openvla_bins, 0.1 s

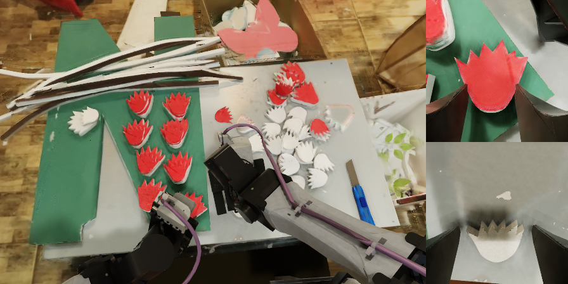R 61 133 693, -8 3 100, 98 -20 8, 74. L -65 162 658, 45 -51 73, 86 48 -19, 46. Camera 700, 0 -37 -93

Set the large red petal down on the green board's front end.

128 128 128 128 128 128 197 129 128 128 128 128 129 183
